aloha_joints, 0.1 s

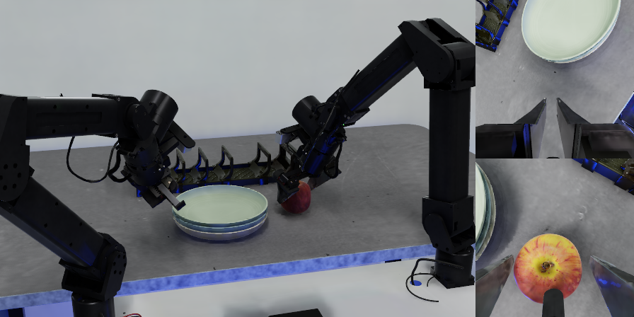R joints 24 96 54 -18 -3 -5, 349 -133 39, 41 25 -88, 51 -86 0, 90. L joints -39 48 36 -42 -14 29, 208 184 121, 58 -18 -79, -75 -49 -44, 12. Camera -813 271 558, 92 -22 -34, -23 -97 0
[-0.686, 0.843, 0.628, -0.727, -0.248, 0.499, 0.14, 0.427, 1.671, 0.939, -0.319, -0.045, -0.088, 1.00]

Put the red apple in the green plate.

[-0.652, 0.819, 0.622, -0.747, -0.229, 0.517, 0.15, 0.428, 1.671, 0.939, -0.319, -0.045, -0.088, 1.00]
